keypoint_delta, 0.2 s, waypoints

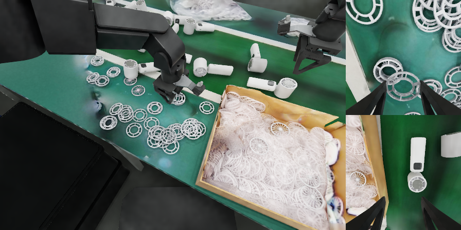R 361 308 348, 1 100 0, 39 0 92, 54. L 1 421 318, 5 100 -4, -56 -1 -83, 49. Base. Camera 467, 0 86 50, 100 0 0

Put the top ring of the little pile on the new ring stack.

R500500500498500496501500505 L503501510507501505502500495 B500500500
